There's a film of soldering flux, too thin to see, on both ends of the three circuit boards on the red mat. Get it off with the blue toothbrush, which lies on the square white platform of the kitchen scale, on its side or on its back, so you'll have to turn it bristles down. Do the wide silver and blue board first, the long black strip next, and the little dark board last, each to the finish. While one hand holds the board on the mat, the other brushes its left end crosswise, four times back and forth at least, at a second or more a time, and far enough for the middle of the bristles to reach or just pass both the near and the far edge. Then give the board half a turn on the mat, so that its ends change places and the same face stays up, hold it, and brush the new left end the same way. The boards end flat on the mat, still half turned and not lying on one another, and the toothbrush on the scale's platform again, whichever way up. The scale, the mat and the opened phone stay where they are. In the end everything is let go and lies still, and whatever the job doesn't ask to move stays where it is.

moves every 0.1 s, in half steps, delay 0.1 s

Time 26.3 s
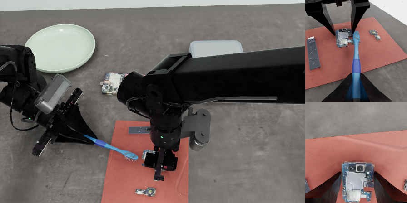C551 R506650333500600498482498402042 L471640340583546468463503407010

R500504500 L519504530
R500504500 L520506526
R500504500 L516508519
R500504500 L515510517
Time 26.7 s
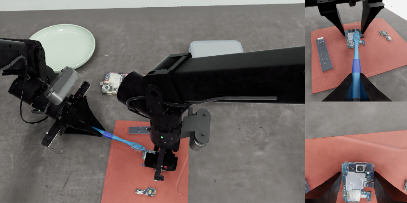C551 R506650333500600498482498402042 L474640345583546468463502407010

R500504500 L515510515
R500504500 L511508513
R500504500 L509510509
R500504500 L509514509
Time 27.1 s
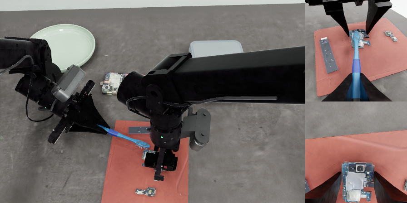C551 R506650333500600498482498402042 L477641347583546468463502407010

R500504500 L511516507
R500504500 L509514507
R500504500 L505510506
R500504500 L504508504502500502491
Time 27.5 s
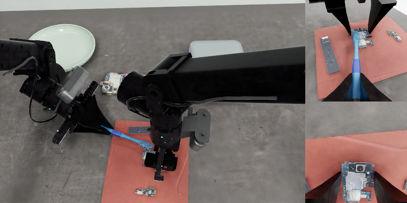C551 R506650333500600498482498402042 L478643348583546468463502407010

R500504500 L502506504504500504491
R500504500 L500506504503500506491
R500504500 L498506502503500506491
R500504500 L498506502503502506491
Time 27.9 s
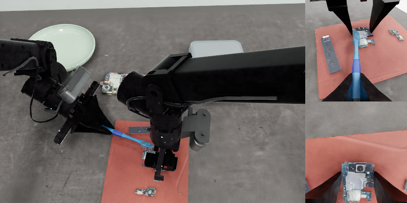C551 R506650333500600498482498402042 L479643348582547468463501407010

R500504500 L498506502503502506491
R500504500 L498506502503502506491
R500504500 L500502504505500506491
R500504500 L500502502503500506491
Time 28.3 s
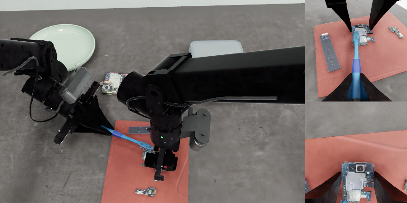C551 R506650333500600498482498402042 L478644348581550468463501407010

R500504500 L500502502503500506491
R500504500 L498504500501500506491
R500504500 L498502500501500506491
R500504500 L500502500501500506491
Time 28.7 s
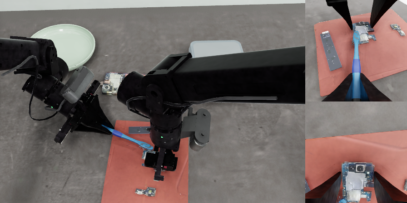C551 R506650333500600498482498402042 L478644348579553469463502407010

R500504500 L500502500501500506491
R500504500 L498504500503500506491
R500504500 L498506500503500506491
R500504500 L500500500500500500491
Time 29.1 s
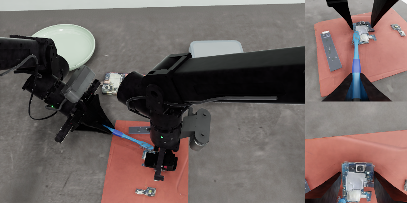C551 R506650333500600498482498402042 L479643348578554470463502407010

R500504500
R500504500
R500504500
R500504500 L503502506498502498491
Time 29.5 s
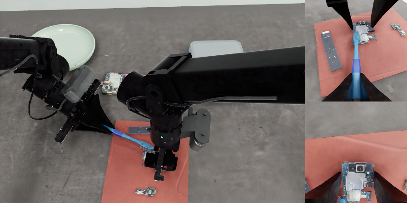C551 R506650333500600498482498402042 L479643348578555470463502407010

R500504500 L505506512499506494491
R500504500 L507508509499508492491
R500504500 L506506505499508492491
R500504500 L503506490499510492491
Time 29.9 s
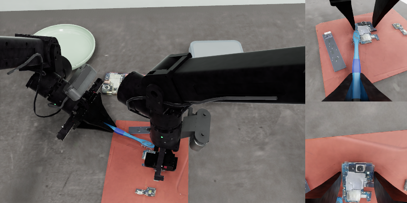C551 R506650333500600498482498402042 L479644350579552467460503408010

R500504500 L500506476499510492491
R500504500 L496504457498506496491
R500504500 L491502445
R500504500 L490498455
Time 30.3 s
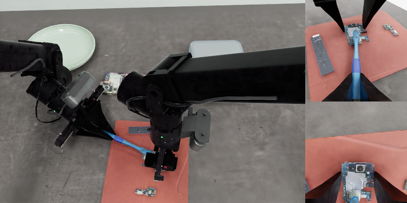C551 R506650333500600498482498402042 L479646344579548462456502410010

R500504500 L493496467
R500504500 L495496484
R500504500 L498496496
R500504500 L503496514
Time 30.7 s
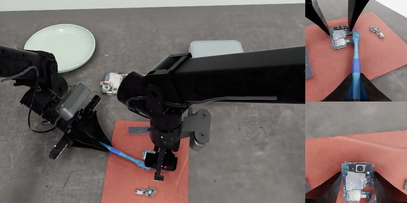C551 R506650333500600498482498402042 L478646338579549462455502411010

R500504500 L506496527
R500504500 L510498541
R500504500 L512498547
R500504500 L512498543
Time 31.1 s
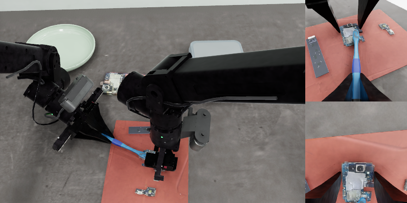C551 R506650333500600498482498402042 L479646345579549463455505411010

R500504500 L511498533
R500504500 L507498515498498502491
R500504500 L504498502
R500504500 L499498486
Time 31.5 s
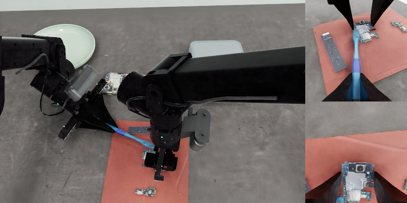C551 R506650333500600498482498402042 L480646351579549463456504410010

R500504500 L496498474
R500504500 L492498459
R500504500 L490496451
R500504500 L490496457
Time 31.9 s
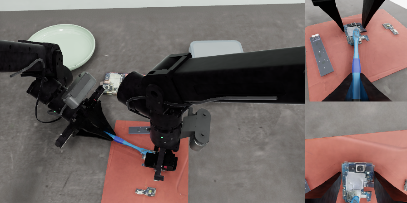C551 R506650333500600498482498402042 L479646344579549463456503410010

R500504500 L491496467
R500504500 L495498484
R500504500 L498496496
R500504500 L503496514
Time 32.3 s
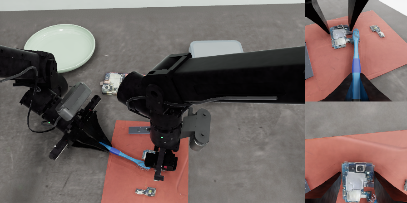C551 R506650333500600498482498402042 L478646338578550463456503410010

R500504500 L506496527
R500504500 L510496541
R500504500 L512498547
R500504500 L512498543
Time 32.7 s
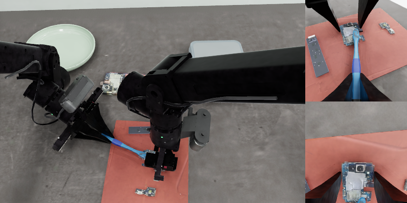C551 R506650333500600498482498402042 L479646345579550464456506411010

R500504500 L511498533
R500504500 L507498515
R500504500 L504496502
R500504500 L499496484
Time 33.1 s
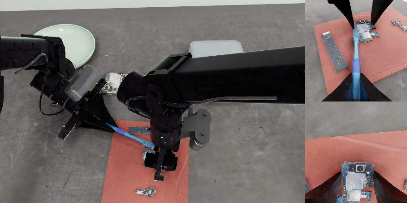C551 R506650333500600498482498402042 L480646351579550464456505411010

R500504500 L496498472
R500504500 L493496459500500502491
R500504500 L490496453
R500504500 L492496457
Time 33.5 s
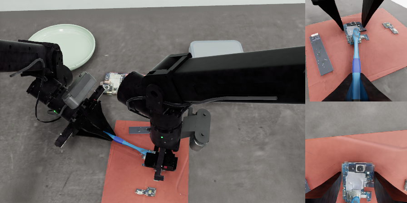C551 R506650333500600498482498402042 L479646344578550463455503411010

R500504500 L493498465
R500504500 L496496482
R500504500 L498496496
R500504500 L503496514
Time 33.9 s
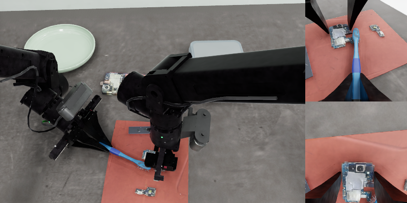C551 R506650333500600498482498402042 L478646338578551463455503411010

R500504500 L506496529
R500504500 L510496543
R500504500 L512498547
R500504500 L510498541
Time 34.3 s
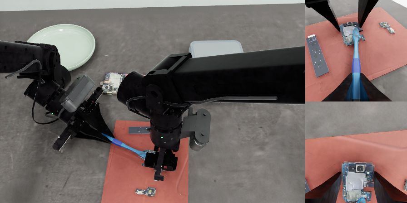C551 R506650333500600498482498402042 L479646345578552464455505411010

R500504500 L509498533
R500504500 L507498517
R500504500 L506496503
R500504500 L501498484
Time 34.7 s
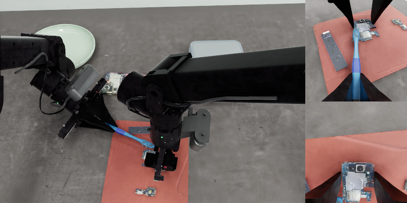C551 R506650333500600498482498402042 L480646351578551464455505411010

R500504500 L496498472
R500504500 L492496457
R500504500 L490494451504498500491
R500504500 L492496457
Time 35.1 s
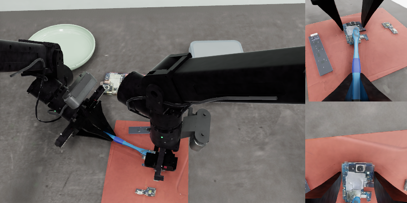C551 R506650333500600498482498402042 L479646344578551463455502411010

R500504500 L493498467
R500504500 L495498484
R500504500 L498496498
R500504500 L503496516
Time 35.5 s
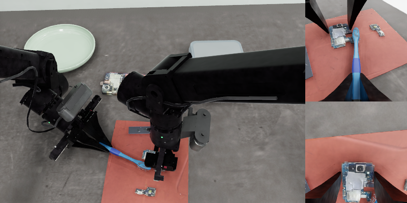C551 R506650333500600498482498402042 L478646338577552463455504411010

R500504500 L506496529
R500504500 L508496541
R500504500 L512498547
R500504500 L512498543
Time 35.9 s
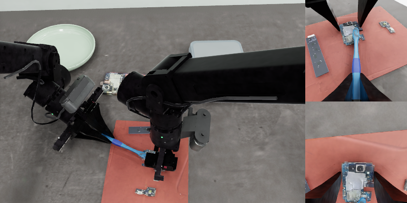C551 R506650333500600498482498402042 L479646345578552465456506411010

R500504500 L511498533
R500504500 L507496517
R500504500 L504498502
R500504500 L498498478496500502491
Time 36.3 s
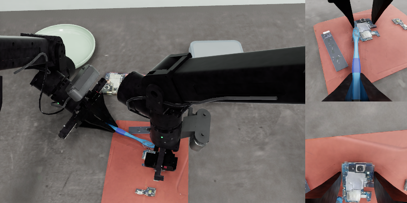C551 R506650333500600498482498402042 L480646351578552465456505411010

R500504500 L495498463
R500504500 L493496461
R500504500 L498496480
R500504500 L497496484
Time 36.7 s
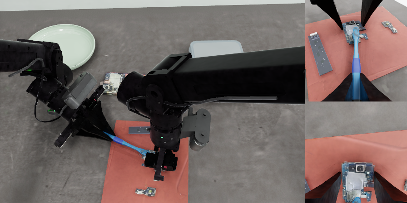C551 R506650333500600498482498402042 L479646345577552463455502411010

R500504500 L497496484
R500504500 L497496484
R500504500 L497496486
R500504500 L497496486
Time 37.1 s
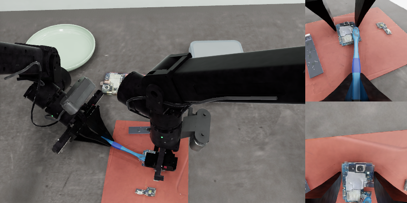C551 R506650333500600498482498402042 L478646342577552463455502411010

R500504500 L497496486
R500504500 L497496488
R500504500 L497496492
R500504500 L498496498
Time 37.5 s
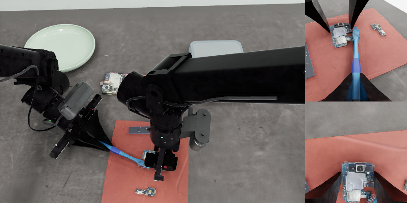C551 R506650333500600498482498402042 L478646339577552463455502411010

R500504500 L500496500
R500504500 L500496500
R500504500 L500496500
R500504500 L500496500
R500504500
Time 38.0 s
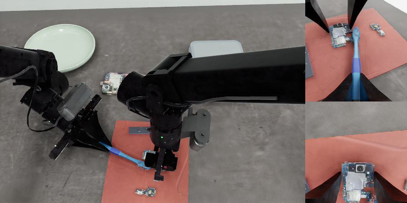C551 R506650333500600498482498402042 L478646338577552463455503411010

R500504500
R500504500
R500504500 L496490502
R500504500 L492482503
R498494500 L478476504
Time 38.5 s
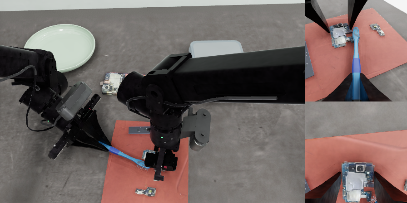C551 R506650333500600498482498402042 L477645339577552464456504410010

R494486499 L465474507
R482482500 L453480508
R472480502 L451486506
R468488501500482500500 L464494501
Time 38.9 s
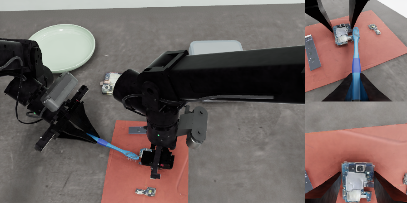C551 R503648333500600498482498402042 L470640341578552465457505410010

R468494501500466498500 L476498498
R482496500500426498500 L488500499
R496496500500392500500 L494504497
R502494500500374500500 L498506496
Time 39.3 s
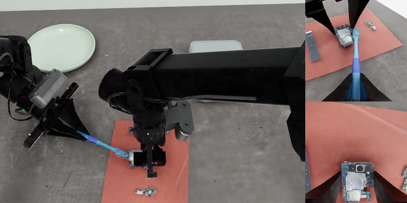C551 R498648333500600498513498401042 L466639342578552465456505410010

R502494502500370500500 L500506496496502500491
R500494500500368500500 L500506496
R500496502502368500500 L500504498
R500496502502368500500 L500504498496502500491
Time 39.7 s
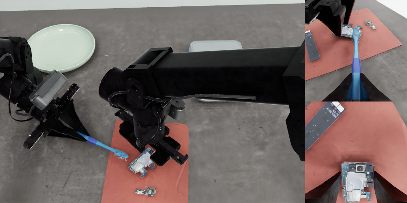C551 R499648333501600497580497440042 L466640341578552464456505410010

R500496504502368500500 L500504498
R500496504502368500500 L500504498496502498491
R498494504502368502500
R498494504502368502500 L500504500
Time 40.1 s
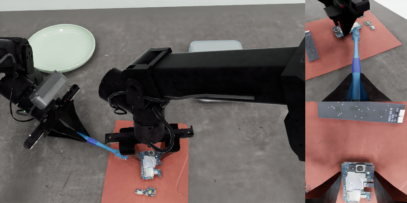C551 R500648333502600497598498518042 L466641341578551463455504411010

R496494504502368502500 L500502500496500498491
R496494504502368502500 L500502500
R495494506502366502500 L500502500
R495500506502396502500 L502502502
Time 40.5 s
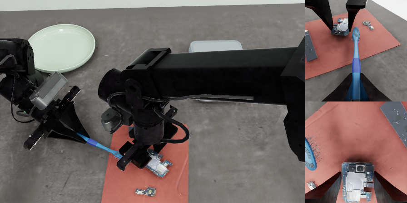C551 R499648334502600498554500584042 L466641341578550462454503411010

R494506503502428502500
R494508503502462504500 L502502502498500498491
R494508503502484504500
R492502505504494504514 L502502500496500498491
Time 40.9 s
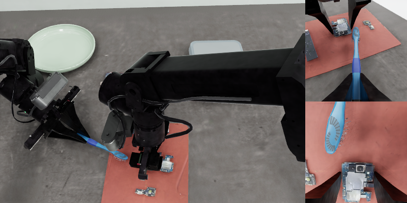C551 R500649333504600498517501599042 L466642341578549461454503411010

R492502505504498504514 L502502500
R491500507504498504509
R491500513506500505500 L502502500498500498491
R507498513506500505500 L508506499
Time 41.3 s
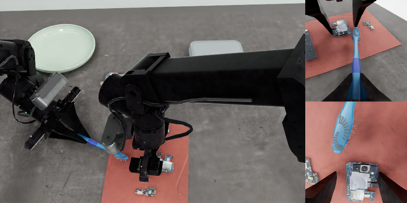C551 R500650332503600497516503599054 L466642341578548461454502411010

R517494510506500503500 L514508497
R523494508 L516508495
R525494508 L516508495
R520494504 L514506497
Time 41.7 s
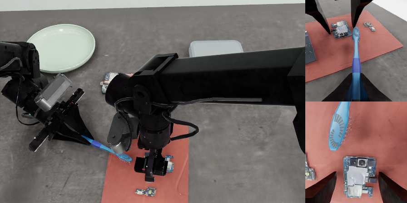C551 R503650333502600499516501599055 L468643341579547460454502411010

R514492503 L514506499
R512492503 L512504499
R512492503 L512504499
R510492503 L512504499
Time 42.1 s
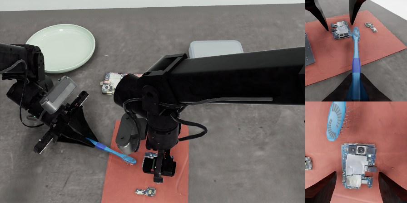C551 R507650332503600499516501599055 L471644340579547460454501411010

R506492503 L512502499
R500492504 L506500499
R494492505
R492492505
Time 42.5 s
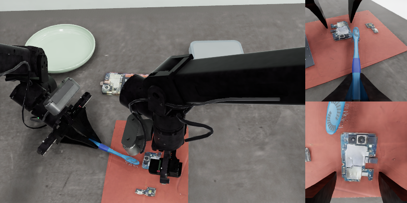C551 R509650332504600499516501599055 L472645340578547460454501411010

R492492505
R492492505
R494492503
R496496502
hold
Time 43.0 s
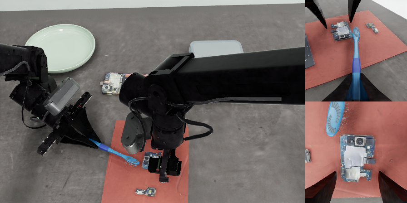C551 R509649332503600500516500599055 L472645340579548460454501411010

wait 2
R500502498500504502500
R502506496500510502500
R502508498500510500500
R500510500
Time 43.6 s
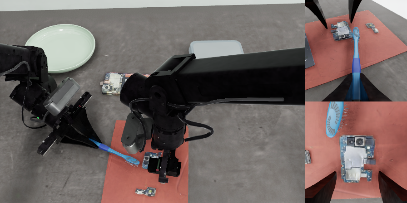C551 R509649332502600500518500598055 L472645340579548461454501411010

R500510500
R502512498
R502512498
R500500500
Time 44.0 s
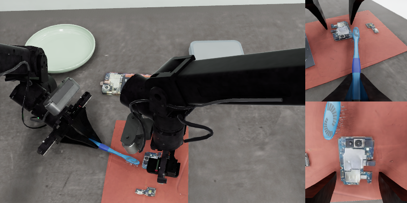C551 R508650332502600500519499598055 L472645340579548460454501411010

hold
hold
R502504498
R502502498
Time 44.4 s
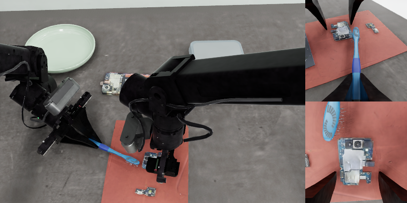C551 R508650333501600500520499598055 L472645340579548461454501411010

R502500498
R502498498500500500482
R502498500500498500482
R500500500500498500490
